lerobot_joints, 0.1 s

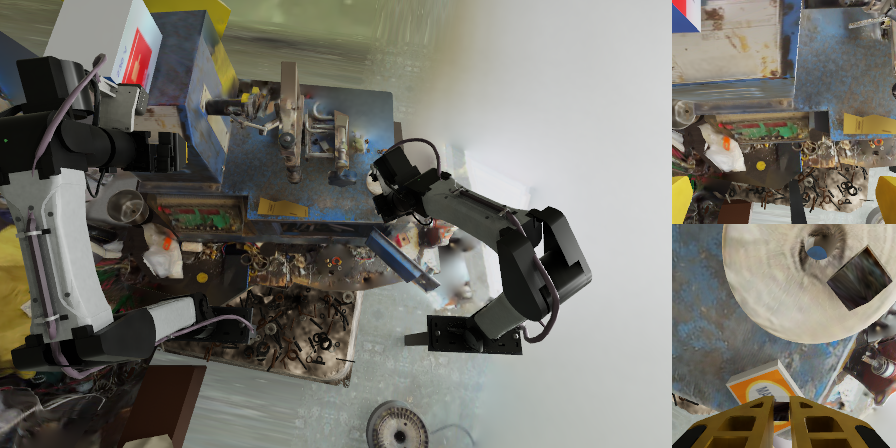R joints 35 100 59 -33 3 8, 296 -110 296, 25 13 -96, 44 -90 0, 6. L joints 12 76 98 -85 8 11, 272 347 573, 48 -3 -88, -2 -100 2, 94. Camera -39 12 1132, 32 1 -95, 4 -100 1
{"right_j1.pos": 35.0, "right_j2.pos": 99.8, "right_j3.pos": 59.1, "right_j4.pos": -33.3, "right_j5.pos": 2.9, "right_j6.pos": 8.3, "right_grip.pos": 6, "left_j1.pos": 12.2, "left_j2.pos": 76.5, "left_j3.pos": 98.3, "left_j4.pos": -84.5, "left_j5.pos": 7.6, "left_j6.pos": 11.5, "left_grip.pos": 100}

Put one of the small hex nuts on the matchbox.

{"right_j1.pos": 35.0, "right_j2.pos": 100.5, "right_j3.pos": 59.2, "right_j4.pos": -33.1, "right_j5.pos": 2.8, "right_j6.pos": 8.5, "right_grip.pos": 2, "left_j1.pos": 12.2, "left_j2.pos": 76.5, "left_j3.pos": 98.3, "left_j4.pos": -84.5, "left_j5.pos": 7.6, "left_j6.pos": 11.5, "left_grip.pos": 100}
